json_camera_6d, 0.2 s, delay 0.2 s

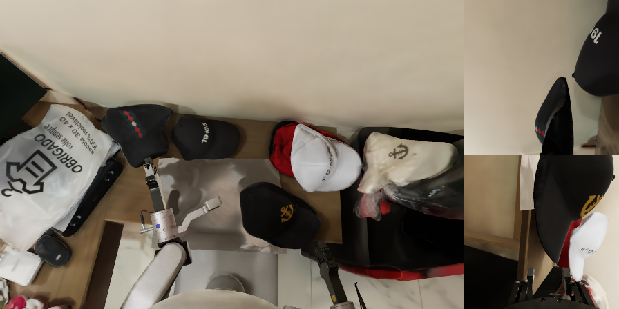R 248 267 728, -16 -77 62, -5 -62 -78, 39. L -222 19 699, -28 -95 15, -11 19 98, 2. Camera 818, 1 -30 -95
{"right": {"position": [0.248, 0.267, 0.728], "rotation": [-0.986, 0.153, -0.059, -0.049, -0.619, -0.784], "gripper": 0.039}, "left": {"position": [-0.222, 0.019, 0.699], "rotation": [0.953, -0.257, 0.159, -0.111, 0.192, 0.975], "gripper": 0.002}}

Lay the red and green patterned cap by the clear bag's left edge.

{"right": {"position": [0.248, 0.267, 0.728], "rotation": [-0.986, 0.153, -0.060, -0.048, -0.619, -0.784], "gripper": 0.040}, "left": {"position": [-0.224, 0.019, 0.696], "rotation": [0.951, -0.265, 0.159, -0.111, 0.188, 0.976], "gripper": 0.000}}
